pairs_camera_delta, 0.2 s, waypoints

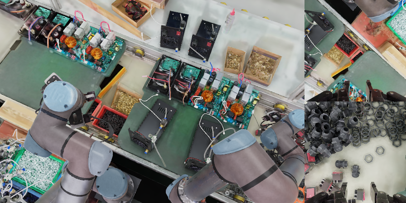R 573 184 1380, 0 38 92, -98 -17 7, 43. L -260 -1 997, -11 3 99, -96 26 -11, 31. Camera 1487, 0 -39 -92

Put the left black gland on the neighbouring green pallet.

R: position x=+0 y=+28 z=+65 rotation rx=-0.3 ry=-0.3 rz=-0.2 | L: position x=+0 y=+0 z=+0
